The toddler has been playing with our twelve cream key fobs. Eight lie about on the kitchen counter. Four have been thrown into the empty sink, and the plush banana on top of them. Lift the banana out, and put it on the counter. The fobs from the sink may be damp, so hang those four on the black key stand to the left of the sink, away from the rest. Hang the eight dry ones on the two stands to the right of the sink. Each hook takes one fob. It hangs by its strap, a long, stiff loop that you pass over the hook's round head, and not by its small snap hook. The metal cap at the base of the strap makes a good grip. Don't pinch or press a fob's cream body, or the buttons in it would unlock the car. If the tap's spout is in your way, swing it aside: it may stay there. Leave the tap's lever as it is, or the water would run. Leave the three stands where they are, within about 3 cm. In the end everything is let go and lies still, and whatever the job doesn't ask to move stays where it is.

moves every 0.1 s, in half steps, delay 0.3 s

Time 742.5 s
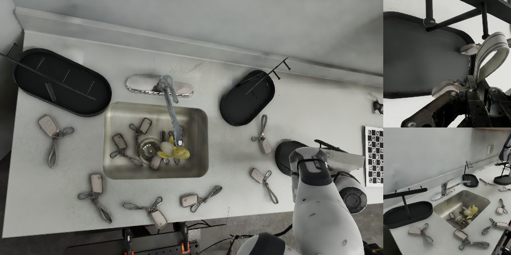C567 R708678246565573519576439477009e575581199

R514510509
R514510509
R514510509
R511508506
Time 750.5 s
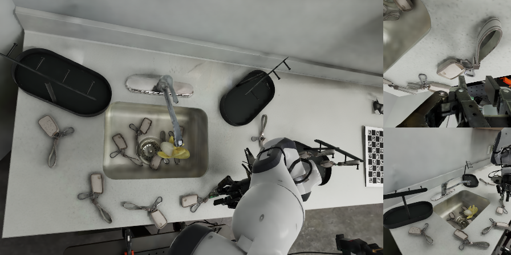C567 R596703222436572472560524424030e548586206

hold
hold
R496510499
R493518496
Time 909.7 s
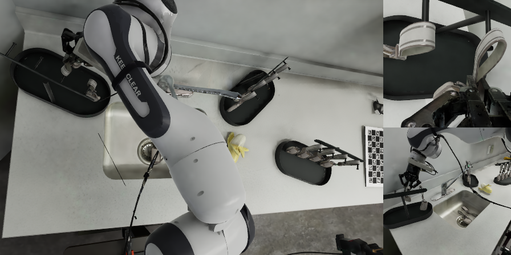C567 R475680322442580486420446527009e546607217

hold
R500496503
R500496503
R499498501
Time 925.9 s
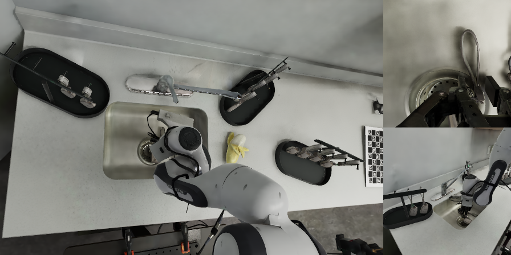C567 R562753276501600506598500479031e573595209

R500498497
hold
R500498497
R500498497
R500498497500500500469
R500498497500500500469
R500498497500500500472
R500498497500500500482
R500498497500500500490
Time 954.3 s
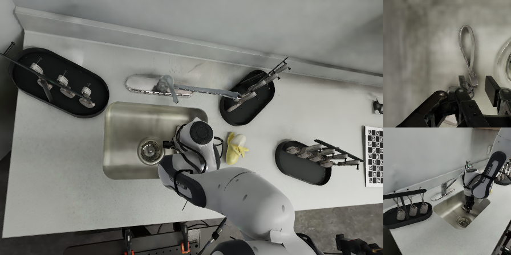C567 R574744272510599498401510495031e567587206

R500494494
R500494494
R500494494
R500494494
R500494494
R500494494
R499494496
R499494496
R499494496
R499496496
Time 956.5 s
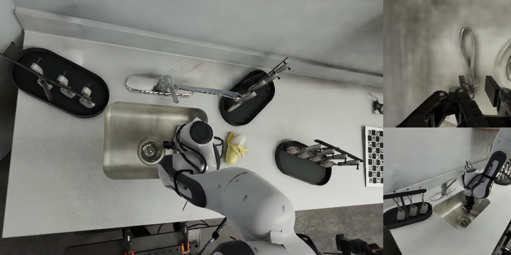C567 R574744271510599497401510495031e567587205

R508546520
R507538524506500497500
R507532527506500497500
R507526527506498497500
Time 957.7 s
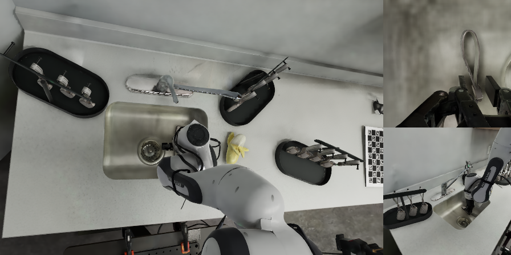C567 R575751271510599497401510495031e566592209

R501494499
R500496497
R500496494
R499496496
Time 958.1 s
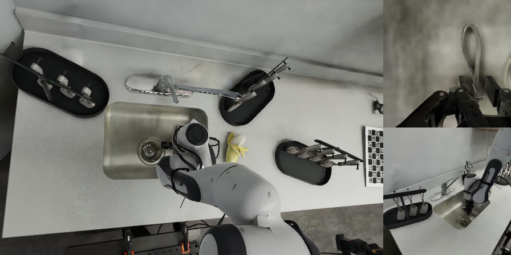C567 R575753272511599498401510494031e566593210

R499496496
R499496496
R499496496
R499496496
R499496496499502501469
R499496496499502501469
R499496496499500501472
R499496496499500501483
R500498494499500501490
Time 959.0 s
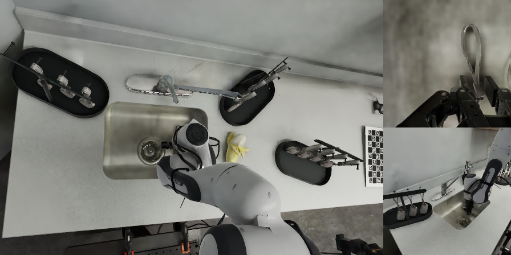C567 R575753272511599498401511495023e566593210

R500498494499500501490
R499496496499500501490
R500496497
R500496497
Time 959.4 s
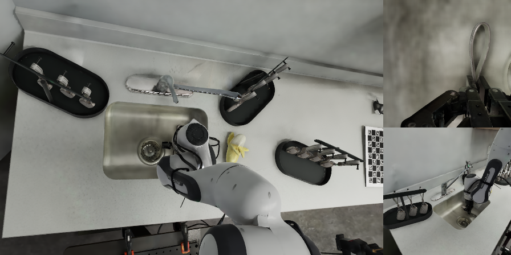C567 R575753272511599498401511495010e566593210

hold
hold
hold
hold
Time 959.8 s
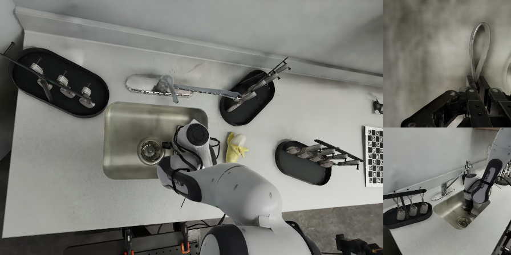C567 R575752272510599498401510495010e567593210

hold
hold
R500484500
R500466500
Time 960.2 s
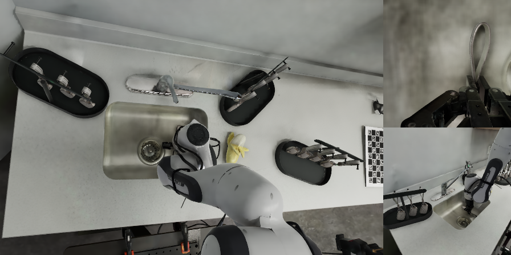C567 R575752271510599498401510495010e567593209

R497428497499488499490
R496394493499476499490
R489376483497460500490
R482370473497450500490
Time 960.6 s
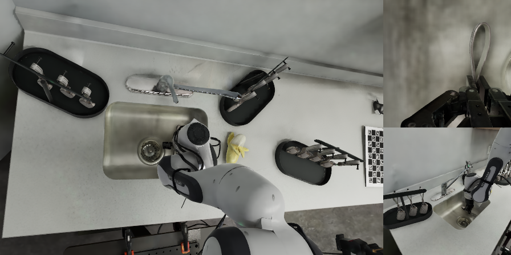C567 R575750272510599497401510494010e567591208

R465390458496442499490
R453410448497438497490
R423436449497428497490
R403454454497418497490
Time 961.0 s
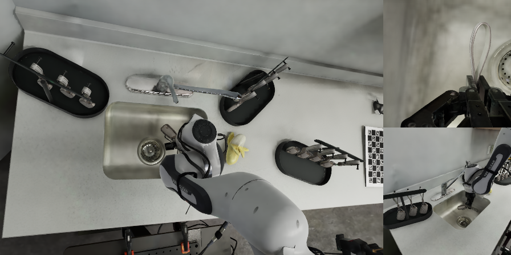C567 R573734271510599498404509475010e567580200

R372470474494402497490
R352480493494388497490
R338490523494382497490
R334498547496382499490
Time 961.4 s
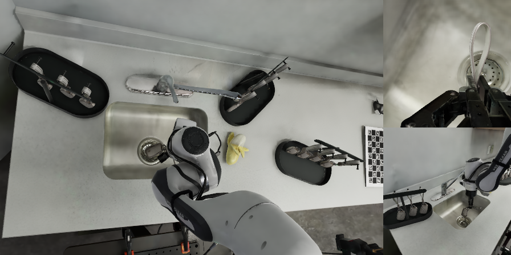C567 R561724264511599499420509440010e564571191

R352508568496400499490
R367520587497416500490
R401538593497442500490
R426550593499460501490
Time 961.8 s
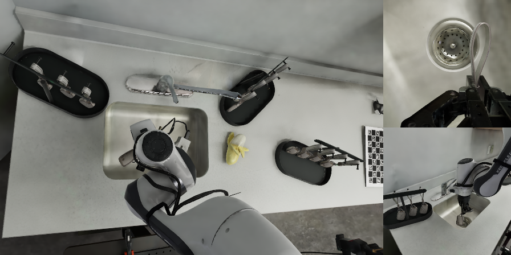C567 R537721263512599503468506405010e559570190

R460560583499478501490
R486566572500488503490
R517570555501494501490
R540572542
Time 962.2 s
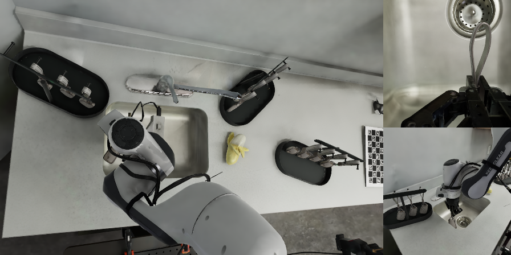C567 R523721272511599504498505400010e556575196

R552574531
R553574526
R549580525506498506490
R545584523506498506490
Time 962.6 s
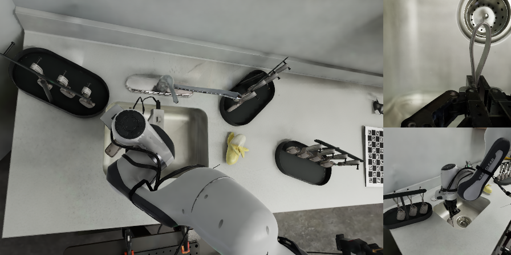C567 R527728276512599503501503400010e558581202

R536592523506498506490
R529596525507498507490
R515590527507498507490
R505584528507498507490
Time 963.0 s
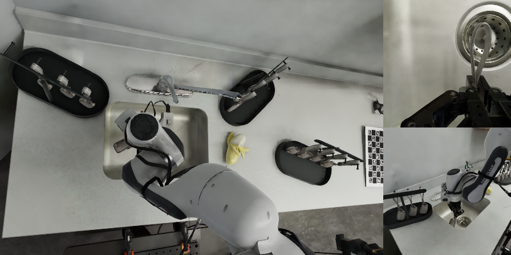C567 R537737276513599502501502400010e561585205

R495566530506498506490
R490554530507498504490
R487540529507498504490
R485534525507498504490
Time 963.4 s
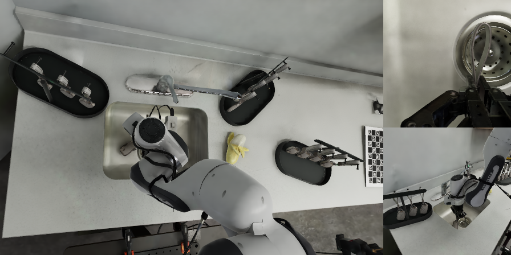C567 R542746275512599502502502400010e563591209

R484530524507500504490
R484528524507500504490
R485526522508500503490
R485526522508500503490
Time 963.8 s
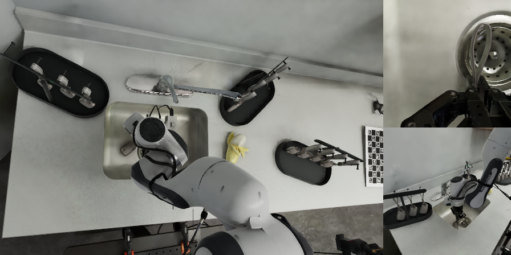C567 R543749276512599502502501400010e563593210

R488524520506500503490
R491518514
R494512508
R497508503
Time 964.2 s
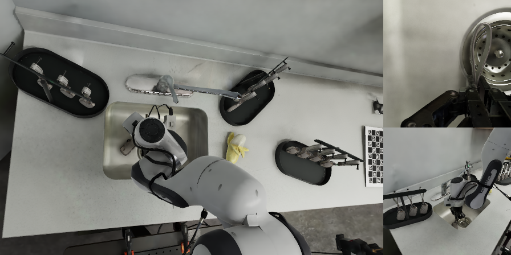C567 R542750278511599504503504400010e563594211

R499504499
hold
R499502496
R499502496
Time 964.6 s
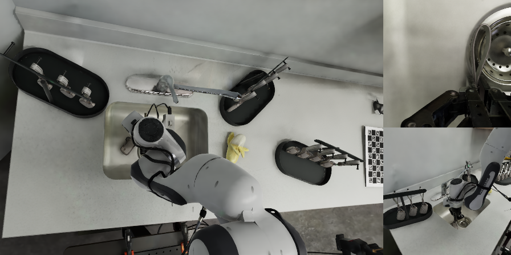C567 R541752279510599505502505400010e562596212

R499502496
R499502496
R499502496
R499502496
R499502496
R500502497
R499502496500500500521
R500502497500500500521
R500502497500500500521
R501496501500500500512
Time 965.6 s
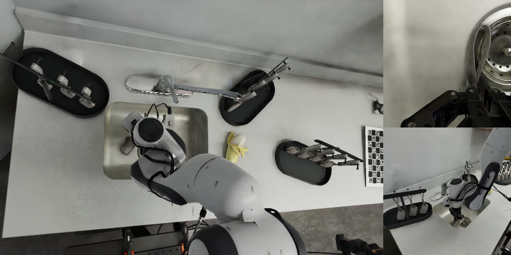C567 R541752279510599505502505400010e562596212

R504492501
R506492503
R506492503
R504492501
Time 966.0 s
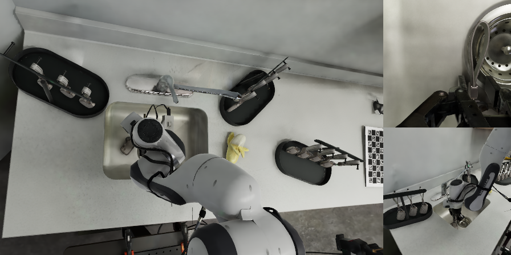C567 R540753279510599505502505400031e562597213

R504492501
R506492503
R504492501
R504492501
R504492501
R501492501
R500486500500500503500
R499480499500500506500
R497478497498502521500
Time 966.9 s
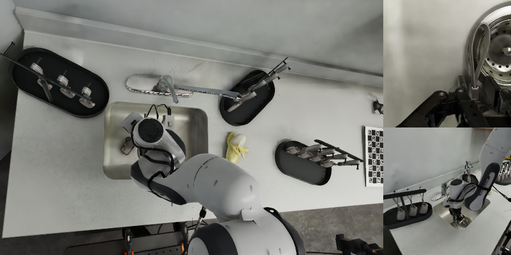C567 R541753279510599505502505400031e562597213

R496480493498502535500
R495486489499502551500
R495492489500504561500
R489502488500504569500
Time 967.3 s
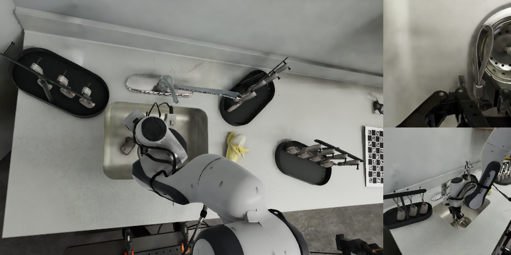C567 R541750280506600505501505400031e566596211

R480508494502506574500
R472512499501506579500
R466512505503508584500
R463510508503506578500
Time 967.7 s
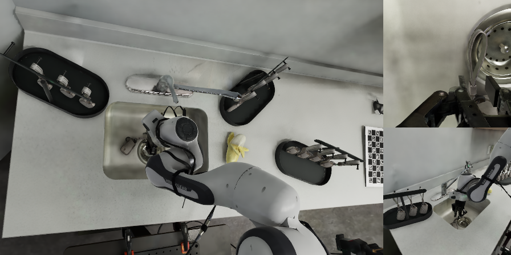C567 R543747279481598504497503400031e587599206

R464508518503506572500
R464508521503504558500
R463506522503504547500
R464508521502502531500
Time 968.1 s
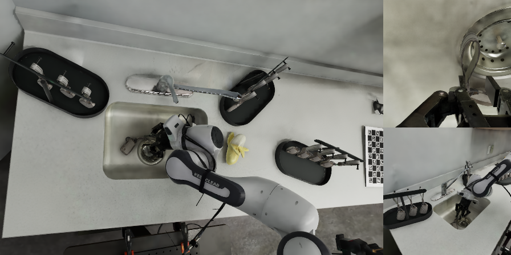C567 R543748277449586505492501400031e611615196

R469510516502498520500
R473510512501496513500
R476508509501496510500
R481508507501496507500
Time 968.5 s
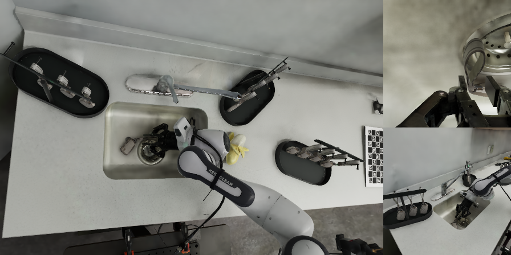C567 R542749278434575508489501401031e620629188

R483508505500496506500
R483506505500496506500
R483506505500496506500
R482506504500496506500
